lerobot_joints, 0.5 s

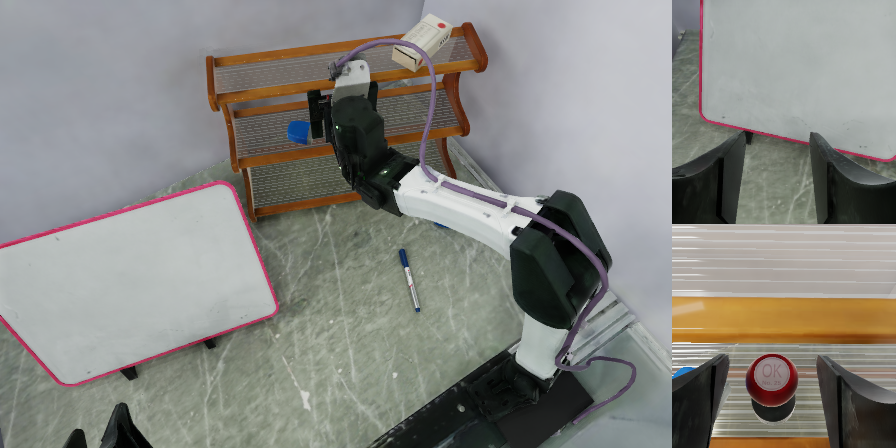R joints 15 114 85 20 34 5, 583 -244 229, 93 -33 -13, -34 -94 -1, 66. L joints -17 32 38 -15 -16 -6, 264 271 277, 99 2 -15, 2 -100 6, 45. Camera 153 10 767, 36 -21 -91, -51 -86 0
{"right_j1.pos": 14.9, "right_j2.pos": 114.3, "right_j3.pos": 84.7, "right_j4.pos": 20.4, "right_j5.pos": 33.9, "right_j6.pos": 5.1, "right_grip.pos": 75, "left_j1.pos": -16.5, "left_j2.pos": 32.5, "left_j3.pos": 38.3, "left_j4.pos": -15.5, "left_j5.pos": -16.3, "left_j6.pos": -5.6, "left_grip.pos": 51}

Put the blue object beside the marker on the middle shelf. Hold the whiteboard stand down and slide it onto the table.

{"right_j1.pos": 18.8, "right_j2.pos": 104.4, "right_j3.pos": 73.1, "right_j4.pos": 20.6, "right_j5.pos": 38.0, "right_j6.pos": 6.2, "right_grip.pos": 75, "left_j1.pos": 2.6, "left_j2.pos": 32.9, "left_j3.pos": 25.5, "left_j4.pos": -4.9, "left_j5.pos": 7.9, "left_j6.pos": 0.1, "left_grip.pos": 51}
